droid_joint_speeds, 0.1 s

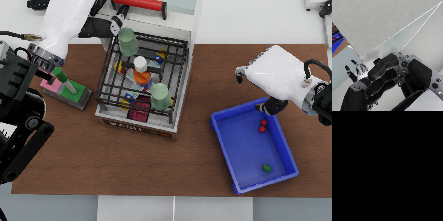R joints 109 -57 -32 112 -72 3 -9, 390 -134 259, -14 47 -87, 80 57 18, 50, tips -57 105 188, -62 177 204, -63 120 151, -83 124 141, -103 129 132. L joints -34 20 -69 -97 109 -7 10, 507 94 407, 30 -88 -37, 75 -2 66, 14, tips 36 119 187, 39 170 198, 43 127 147, 64 131 139, 85 135 132. Camera 159 4 976, 26 3 -96, 2 -100 -3

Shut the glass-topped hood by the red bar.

[0.00, 0.00, 0.00, 0.00, 0.00, 0.00, 0.00, 0.47, 0.000, 0.000, 0.000, 0.000, 0.000, 0.000, 0.000, 0.000, 0.000, 0.000, 0.000, 0.000, 0.000, 0.000, 0.000, 0.37, 0.15, -0.06, -0.48, -0.01, 0.03, 0.12, 1.00, 0.000, 0.000, 0.000, 0.000, 0.000, 0.000, 0.000, 0.000, 0.000, 0.000, 0.000, 0.000, 0.000, 0.000, 0.000]
